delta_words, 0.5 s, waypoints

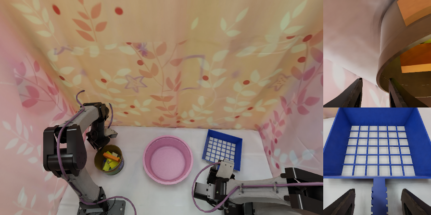R 249 790 244, 30 57 77, 94 -1 -35, 49. L -340 755 338, -23 92 -32, 78 -2 -63, 28. Camera 859, -3 79 62, 100 3 0

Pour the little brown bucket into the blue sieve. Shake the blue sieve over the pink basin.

R down 38 near 2 tipnear 1 tipleft 1 close 41 L left 1 down 30 away 1 tipaway 2 close 28
